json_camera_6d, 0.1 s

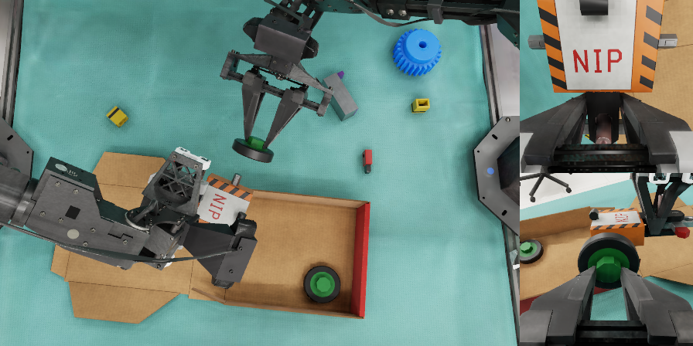R -2 -50 649, -35 91 21, -92 -37 10, 21. L -102 32 666, 15 -17 97, -37 90 22, 28. Camera 786, 2 -22 -98
{"right": {"position": [-0.002, -0.050, 0.649], "rotation": [-0.164, 0.157, -0.974, -0.923, -0.373, 0.096], "gripper": 0.021}, "left": {"position": [-0.102, 0.032, 0.666], "rotation": [0.915, 0.397, -0.072, -0.374, 0.902, 0.215], "gripper": 0.028}}

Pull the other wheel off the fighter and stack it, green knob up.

{"right": {"position": [-0.004, -0.059, 0.639], "rotation": [-0.153, 0.163, -0.975, -0.916, -0.394, 0.077], "gripper": 0.000}, "left": {"position": [-0.102, 0.032, 0.666], "rotation": [0.916, 0.396, -0.071, -0.374, 0.902, 0.214], "gripper": 0.000}}
